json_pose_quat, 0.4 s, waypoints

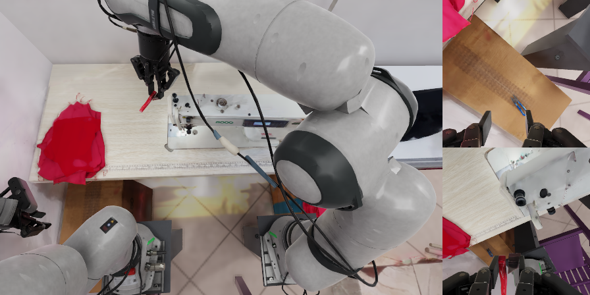R 428 153 332, -42 15 -89, -45 -89 6, 29. L 94 567 87, -12 -19 -98, -75 -63 21, 47. Camera 67 8 919, 30 -6 -95, -5 -100 5
{"right": {"position": [0.428, 0.153, 0.332], "rotation": [0.024, -0.945, 0.233, 0.230], "gripper": 0.029}, "left": {"position": [0.094, 0.567, 0.087], "rotation": [0.110, 0.903, -0.415, -0.017], "gripper": 0.047}}

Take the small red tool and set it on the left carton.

{"right": {"position": [0.334, 0.286, 0.281], "rotation": [0.050, -0.879, 0.360, 0.308], "gripper": 0.000}, "left": {"position": [0.134, 0.535, 0.178], "rotation": [0.133, 0.874, -0.467, -0.033], "gripper": 0.046}}
